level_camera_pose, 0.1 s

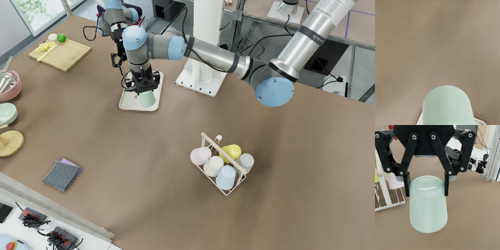R -252 749 777, 26 61 -75, -95 0 -32, 88. L -184 748 670, -6 99 16, -94 0 -33, 62. Camera 1028, 0 83 55, 100 0 0
R437687444526561425405500468088 L454687417494599516406500467062

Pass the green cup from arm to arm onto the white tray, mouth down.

R440687444526561425405500467088 L453687418494599516406500467022
